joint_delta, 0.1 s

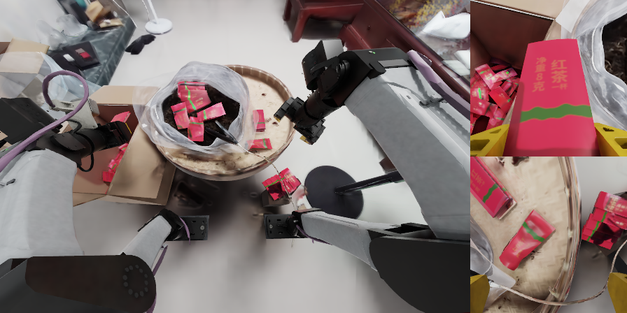R joints 7 82 79 -71 3 47, 294 -181 627, 28 -1 -96, -63 -76 -17, 84. L joints 42 67 52 -30 20 16, 287 388 623, 73 18 -66, 27 -96 4, 52. Camera 33 12 990, 41 -2 -91, -2 -100 1

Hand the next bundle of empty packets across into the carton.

R497490496515496493501 L589620575495463504495
